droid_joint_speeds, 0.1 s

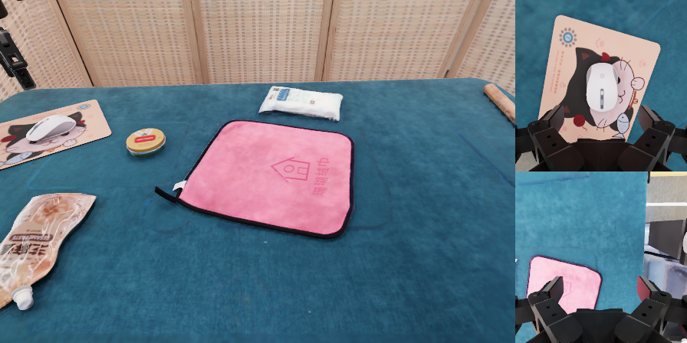R joints 1 -41 1 -152 1 113 46, 340 -238 329, 3 1 -100, -100 0 -3, 85. L joints 18 31 2 -102 -1 133 16, 622 474 128, 0 0 -100, -65 -76 0, 85. Camera 108 -9 353, 74 3 -67, 2 -100 -2

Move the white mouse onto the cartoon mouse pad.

[0.00, 0.00, 0.00, 0.00, 0.00, 0.00, 0.00, 0.00, 0.00, 0.01, 0.00, -0.01, 0.00, 0.03, 0.00, 0.00]
